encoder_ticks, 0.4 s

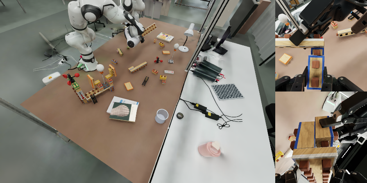R joints -23 27 65 -131 102 135 80, 355 7 245, -14 98 -17, -64 5 77, 64. L joints -82 5 6 -135 82 135 -101, 283 11 213, 79 -20 -58, -46 -82 -34, 32. Camera 865 -1173 860, -23 55 -80, 89 46 6
1792,2350,2785,552,3205,3586,2955,64,1112,2110,2116,511,2980,3579,897,32

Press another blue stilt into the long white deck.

1792,2350,2785,552,3205,3587,2955,23,1115,2109,2119,513,2975,3591,900,0
